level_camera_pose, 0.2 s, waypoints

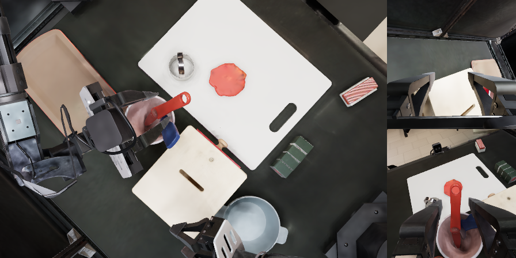R -58 549 80, 77 45 46, 46 12 -88, 39. L -20 580 -148, -85 53 7, -31 -59 75, 53. Camera 741, 0 100 8, 100 0 0
R485637270577545546546512412039 L495645213415553507469441575053

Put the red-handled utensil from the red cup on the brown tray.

R488641271571556542544512411034 L501645217418556513468436570053
